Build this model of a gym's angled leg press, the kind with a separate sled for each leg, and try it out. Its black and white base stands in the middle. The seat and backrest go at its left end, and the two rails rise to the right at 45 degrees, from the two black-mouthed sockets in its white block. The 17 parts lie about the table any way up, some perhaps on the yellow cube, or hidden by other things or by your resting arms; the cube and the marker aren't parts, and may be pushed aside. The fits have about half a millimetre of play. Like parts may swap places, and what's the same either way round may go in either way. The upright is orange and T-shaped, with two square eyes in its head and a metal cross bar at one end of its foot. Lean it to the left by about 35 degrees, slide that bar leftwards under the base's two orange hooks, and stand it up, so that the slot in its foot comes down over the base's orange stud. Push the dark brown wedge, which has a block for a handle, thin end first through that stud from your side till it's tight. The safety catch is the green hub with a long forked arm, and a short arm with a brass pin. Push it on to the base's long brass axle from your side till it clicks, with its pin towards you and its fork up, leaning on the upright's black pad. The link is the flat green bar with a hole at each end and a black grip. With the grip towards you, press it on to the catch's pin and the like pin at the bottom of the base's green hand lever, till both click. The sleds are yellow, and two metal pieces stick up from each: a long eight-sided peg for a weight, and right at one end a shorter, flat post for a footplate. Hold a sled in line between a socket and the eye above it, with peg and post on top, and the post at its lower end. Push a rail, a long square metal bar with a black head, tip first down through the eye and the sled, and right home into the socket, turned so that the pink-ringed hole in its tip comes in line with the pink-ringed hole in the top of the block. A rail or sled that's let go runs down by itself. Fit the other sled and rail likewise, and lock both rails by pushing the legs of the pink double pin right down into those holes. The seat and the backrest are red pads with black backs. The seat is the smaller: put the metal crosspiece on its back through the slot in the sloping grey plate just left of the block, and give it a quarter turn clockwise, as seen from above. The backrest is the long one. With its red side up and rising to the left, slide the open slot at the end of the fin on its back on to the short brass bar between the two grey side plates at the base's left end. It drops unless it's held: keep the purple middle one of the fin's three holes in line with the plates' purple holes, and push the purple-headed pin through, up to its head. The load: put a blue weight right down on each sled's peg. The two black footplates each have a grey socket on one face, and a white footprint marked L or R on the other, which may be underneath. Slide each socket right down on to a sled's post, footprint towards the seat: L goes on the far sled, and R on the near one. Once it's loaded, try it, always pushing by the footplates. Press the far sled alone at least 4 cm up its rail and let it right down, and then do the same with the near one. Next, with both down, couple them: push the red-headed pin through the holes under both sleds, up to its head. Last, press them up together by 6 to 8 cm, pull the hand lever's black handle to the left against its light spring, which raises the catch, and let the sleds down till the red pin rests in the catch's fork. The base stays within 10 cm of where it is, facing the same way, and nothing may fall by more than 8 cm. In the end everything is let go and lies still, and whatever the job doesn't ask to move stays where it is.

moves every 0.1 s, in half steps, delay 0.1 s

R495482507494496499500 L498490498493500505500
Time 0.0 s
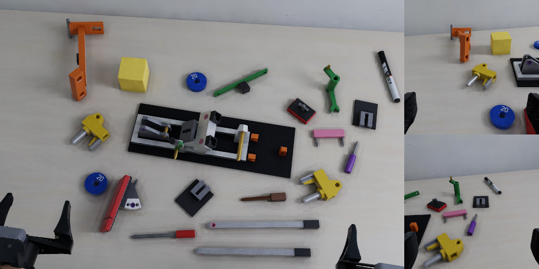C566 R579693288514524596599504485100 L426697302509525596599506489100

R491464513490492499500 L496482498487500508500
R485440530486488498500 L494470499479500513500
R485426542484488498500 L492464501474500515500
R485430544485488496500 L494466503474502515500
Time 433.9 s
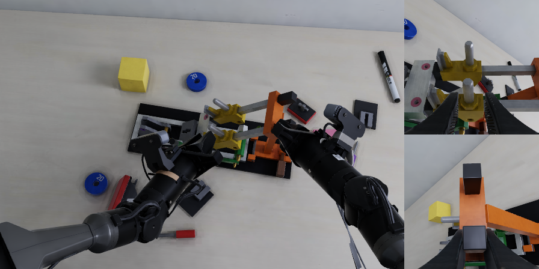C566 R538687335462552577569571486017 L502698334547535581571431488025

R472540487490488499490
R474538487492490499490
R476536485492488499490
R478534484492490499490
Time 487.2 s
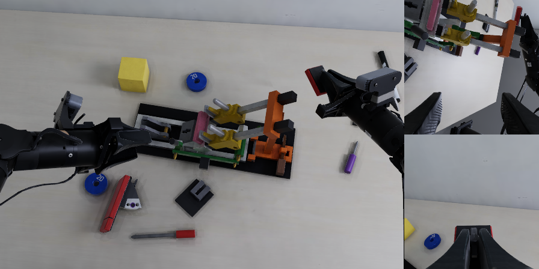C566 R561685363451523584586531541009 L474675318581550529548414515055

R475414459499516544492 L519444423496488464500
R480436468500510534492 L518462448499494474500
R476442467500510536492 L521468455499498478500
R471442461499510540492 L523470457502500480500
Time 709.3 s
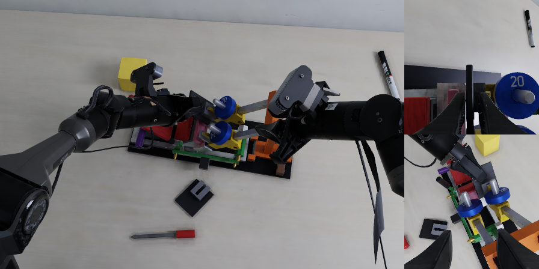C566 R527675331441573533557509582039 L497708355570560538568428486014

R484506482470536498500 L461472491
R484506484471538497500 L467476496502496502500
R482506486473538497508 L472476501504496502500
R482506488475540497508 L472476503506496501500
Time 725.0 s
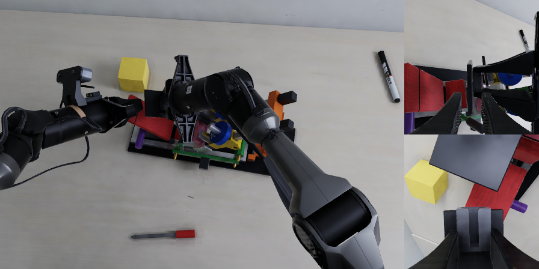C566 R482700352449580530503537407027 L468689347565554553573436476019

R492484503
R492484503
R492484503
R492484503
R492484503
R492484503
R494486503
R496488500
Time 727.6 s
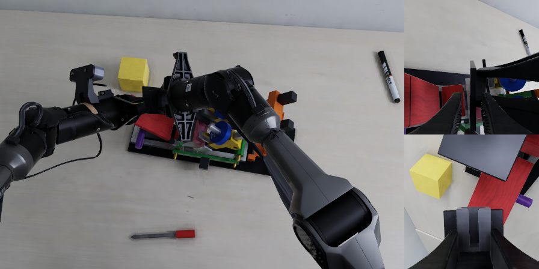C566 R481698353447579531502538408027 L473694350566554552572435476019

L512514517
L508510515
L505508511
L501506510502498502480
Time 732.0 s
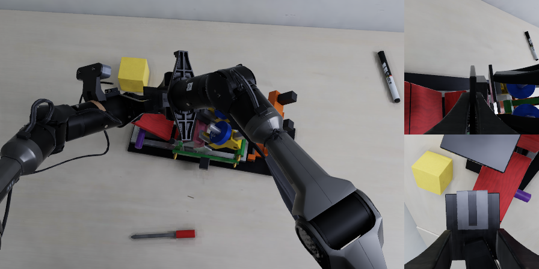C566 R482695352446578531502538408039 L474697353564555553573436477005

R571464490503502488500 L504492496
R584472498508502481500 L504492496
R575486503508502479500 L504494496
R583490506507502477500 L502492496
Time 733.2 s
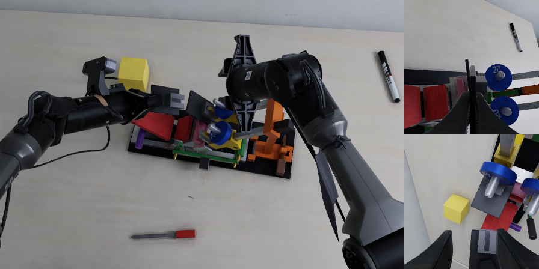C566 R512681351464584540500543410039 L480691350572554544568431474005

R530514500497506494500 L536526466469522508496
R520514502497502494500 L525542475469516510496
R517514504 L512534484479510509496
R516512502 L507528491485506508496
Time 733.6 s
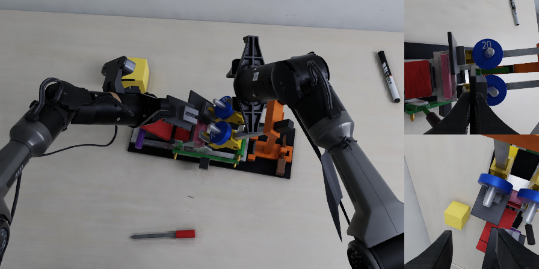C566 R515681351465585540498542409039 L486693345574562527567429479005

R515512504 L505524495487506506496
R515512504 L504522498489504505496
R513512505 L504522496489504505496
R513512505 L502522496491504505496
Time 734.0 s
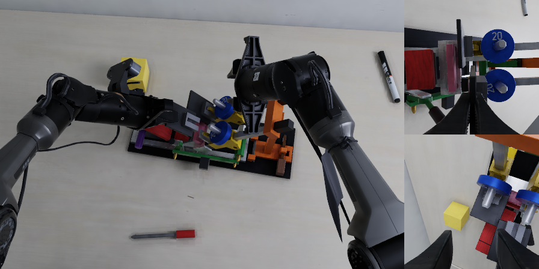C566 R515681351466585540498542409039 L486697344573565520568429484005

R513512505 L502520498491504505496
R513512505 L502518498493504505496
R513512505 L502516498493504505496
R510512503 L502510498496504504496
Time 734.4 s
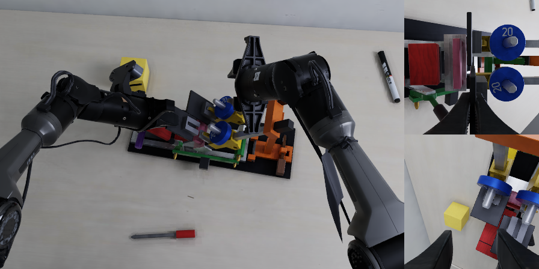C566 R516681351466585540498542409039 L486700344572567516569429488005

R508510501 L502506498
R504510500
R504508500
R504508500
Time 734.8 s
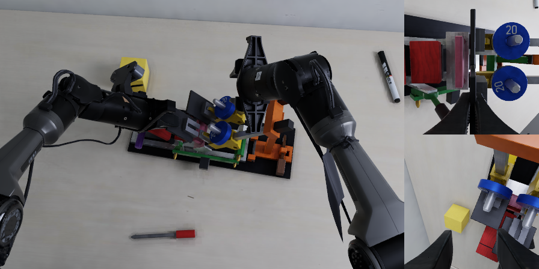C566 R517682351467585540499542409039 L487701343571568515570430488005

R502506500
R502506500
R502506500
R502506500
R502506500
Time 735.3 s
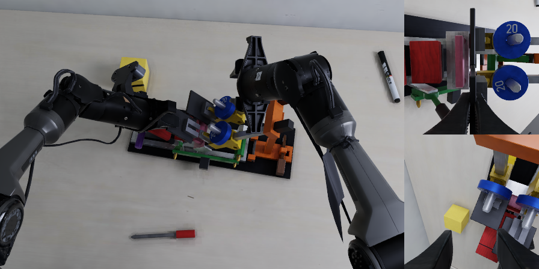C566 R517682351467585540499542409039 L487701343571569514570430487005

R502506500
R502504500
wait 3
L504502500
L508504497
L506504497
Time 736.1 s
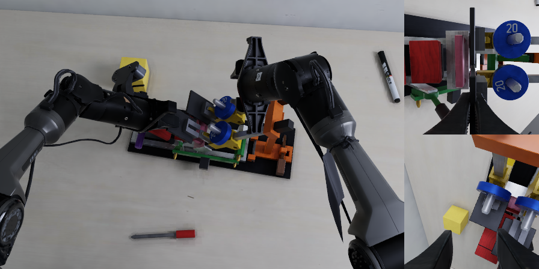C566 R517682351467586540499542409039 L487701343571569514570430487005

L504502500
hold
L498502502
L498502504
L498502504
L498502504
L498502504
L498502504
L498502502
hold
L498502502
L496502504
L498502504
L498502504
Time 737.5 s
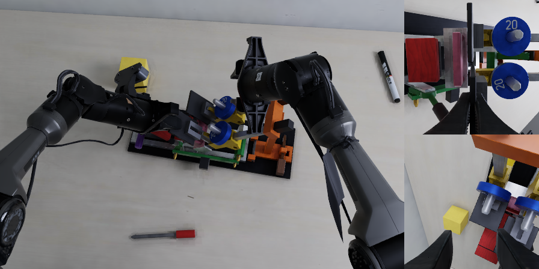C566 R517682351467586540499542409039 L488702342571569513570430487005

L498500504
L498498504
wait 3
L500498504
hold
L498498504500498498496
L498498504
L498498504
L498498504
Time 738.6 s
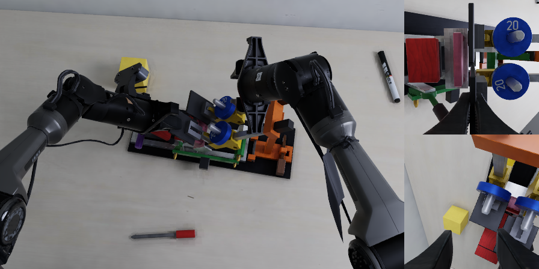C566 R517682351467586540499542409039 L488702343571569513570430487005

L498498504
L498498502
L498498502
L498498502
L498498502
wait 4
L502500500
L502502500
L504504500
L506504499
L508506497
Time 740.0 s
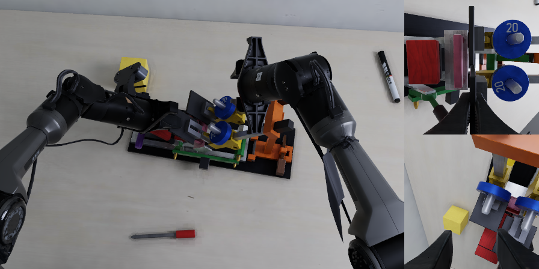C566 R517682351467586540499542409039 L488702343572568514570429487005

L508508497
L508508497
L507508495
L507508495
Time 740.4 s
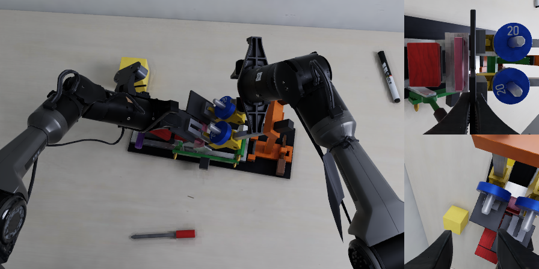C566 R517682351467586540499542409039 L488702344572568515570429488005

L507508493
L507508493
L507508493
L507508493
L507508493
L507508493
L507508493
L507508493
L501502494
L497498494
L493494495
L489492495
L490492497
L490492497
L492492497
L494492497
L494494497
L494492497
L494492497
L494492497
L492492497
L492492497
L494492497
L494492499
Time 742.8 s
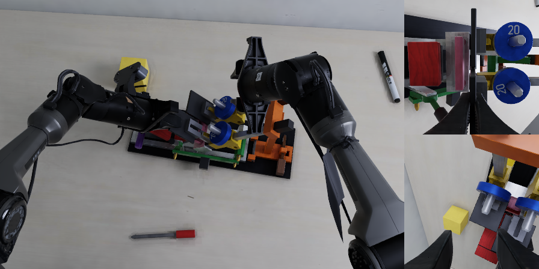C566 R517682351467586540499542409039 L488702344571569514570430488005

L496492498
L496492500
L498492502
L498492502
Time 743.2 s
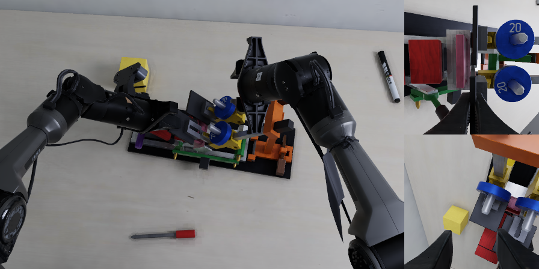C566 R517682351467586540499542409039 L487703343571569513570430488005

L498492502
L498492502
L498492502
L498494500
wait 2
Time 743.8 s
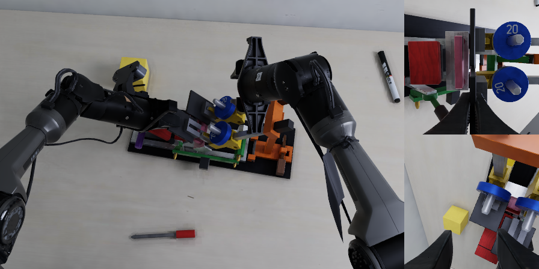C566 R517682351467586540499542409039 L487702344571569514570430488005

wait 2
L502502498
L504504496
L504504496
L504504496
L504506496
L502506496
L500504500
hold
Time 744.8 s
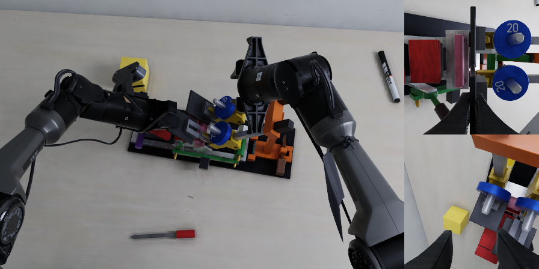C566 R517682351467586540499542409039 L487702343571569514570430488005

hold
L504502500
L506504499
L506506499
L506506499
L506506499
L508506501
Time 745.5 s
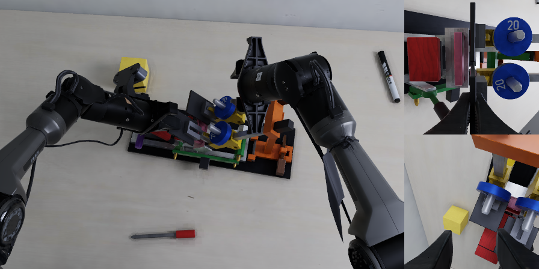C566 R517682351467586540499542409039 L487702342571569513570430488005

L508506501
L508508499
L508508499
L508510499
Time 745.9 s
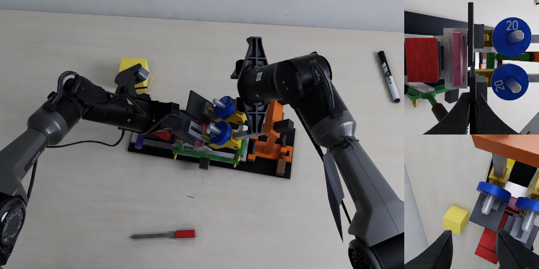C566 R517682351467586540499542409039 L488702343571569514570430488005

L508508499
L506508499
L504508500
L504508500
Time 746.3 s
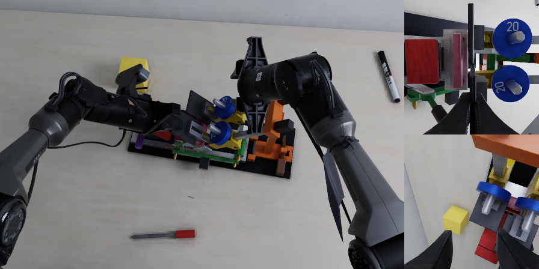C566 R517682351467586540499542409039 L488703343571569515570430487005

L504506502
L504506502
L504506502
L504506502
L504506502
L504506500
L504506500
L504506500
L502504498
L502504498
L502504498
L502504498
L502504498
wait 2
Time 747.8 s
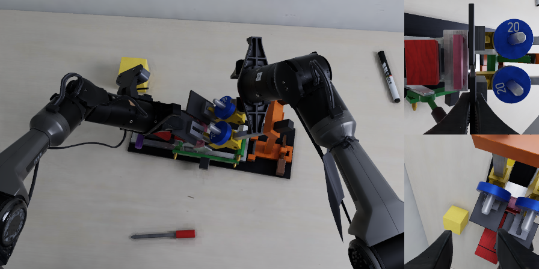C566 R517682351467586540499542409039 L489703343571569515570430488005

hold
L502504500500498500508
L504506500
L508508497
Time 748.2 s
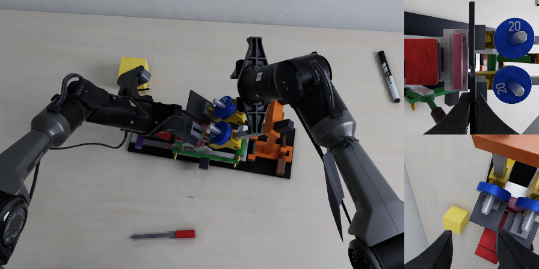C566 R517682351467586540499542409039 L489704343571569515570430488005

L508508497
L508510497
L508512499
L510512499
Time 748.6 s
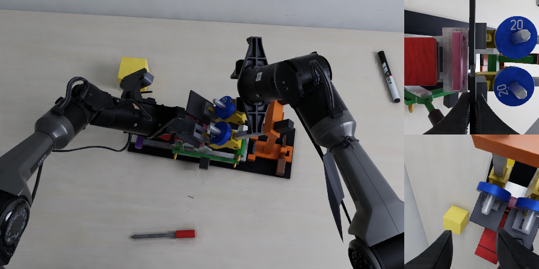C566 R517682351467586540499542409039 L491705342571569515570430488005

L512514499
L508508499
L508508499
L508510499
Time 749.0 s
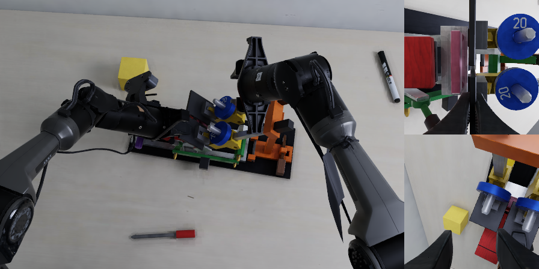C566 R517682351467586540499542409039 L492707342571569515570430488005

L506508499
L506508497
L506510497
L507512495
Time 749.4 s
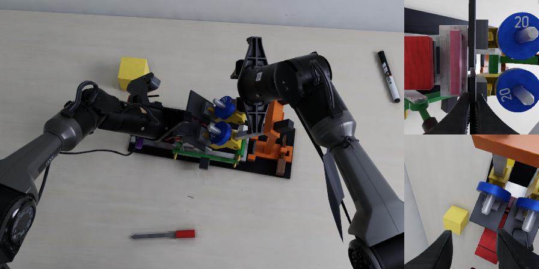C566 R517682351467586540499542409039 L493708342571568515570430488005

L500500500
L500500500
hold
hold
R516486500506500501500 L497498506502498502490
